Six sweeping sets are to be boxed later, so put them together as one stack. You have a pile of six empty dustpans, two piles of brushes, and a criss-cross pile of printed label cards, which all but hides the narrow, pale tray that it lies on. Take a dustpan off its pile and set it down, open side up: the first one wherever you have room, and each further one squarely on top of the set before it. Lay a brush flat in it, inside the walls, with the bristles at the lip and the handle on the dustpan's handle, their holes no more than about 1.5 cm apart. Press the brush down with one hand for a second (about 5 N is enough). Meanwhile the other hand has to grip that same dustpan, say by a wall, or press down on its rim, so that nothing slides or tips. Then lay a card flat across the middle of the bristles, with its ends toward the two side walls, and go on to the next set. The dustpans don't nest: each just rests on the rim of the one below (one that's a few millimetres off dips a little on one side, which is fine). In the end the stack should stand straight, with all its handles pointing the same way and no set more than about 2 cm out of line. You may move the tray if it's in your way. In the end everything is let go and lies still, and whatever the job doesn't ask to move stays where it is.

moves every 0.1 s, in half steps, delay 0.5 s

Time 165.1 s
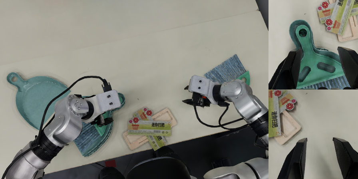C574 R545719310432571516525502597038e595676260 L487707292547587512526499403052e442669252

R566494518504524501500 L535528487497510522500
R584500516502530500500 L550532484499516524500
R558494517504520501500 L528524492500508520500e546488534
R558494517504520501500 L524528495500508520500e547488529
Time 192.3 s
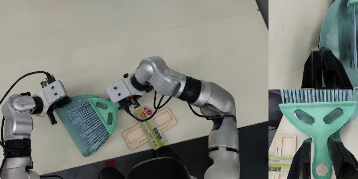C574 R489704297446577465448502585025e554673291 L453713303560574530545499411003e438674243

R492492500
R494490501
R494490501
R494490501504496499490
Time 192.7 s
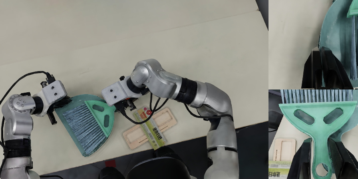C574 R486705296446576465447502585025e553673291 L453713303560574530545499411003e438674243

R496494499
hold
hold
hold
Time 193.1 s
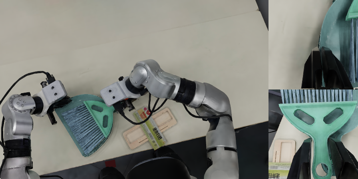C574 R486705296446577465448502585025e552673291 L453713303560574530545499411003e438674243

R493508503
R486518507
R483524513500500502490
R486526515
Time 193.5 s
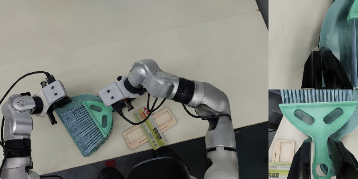C574 R485704296447577465447501585025e551672291 L453713303560574530545499411003e438674243

R491524512
R496522511
R499516506
R501510504
R502506500498502500514
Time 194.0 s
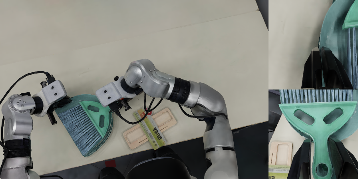C574 R482707297446577464446501584025e549673291 L453713303560574530545499411003e438674243

R502506500498500500508
R502506500498500500505
R500506500
R502504500
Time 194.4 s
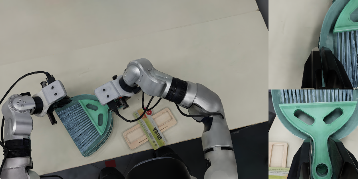C574 R482709298446577465446501584025e548674291 L453713303560574530545499411003e438674243

hold
hold
R498488500
R497472497
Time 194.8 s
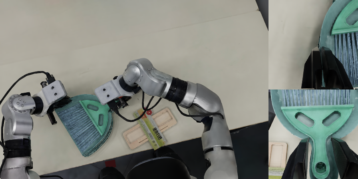C574 R482709298446576464446501584032e547675291 L453713303560574530545499411003e438674243

R482480490
R471492483502496502500
R467504483
R473504490502496502500
R484508497
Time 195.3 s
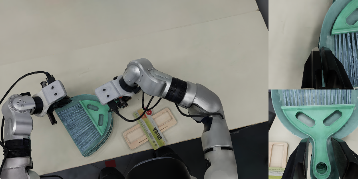C574 R482709298447577465447502584032e547675291 L453713303560574530545499411003e438674243

R494510501
R498508502
R498512500502500500476
R498514500502500500476
